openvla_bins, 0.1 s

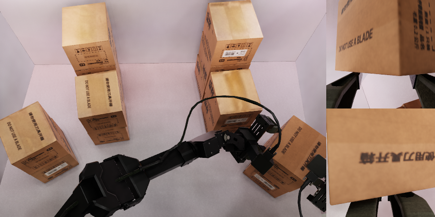R 419 179 793, -10 -10 99, 64 -77 -1, 6. L 312 91 834, 83 9 55, -41 76 50, 69. Camera 985, 0 -44 -90

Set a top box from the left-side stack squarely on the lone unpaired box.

132 130 126 128 129 129 22 124 121 130 129 128 126 255
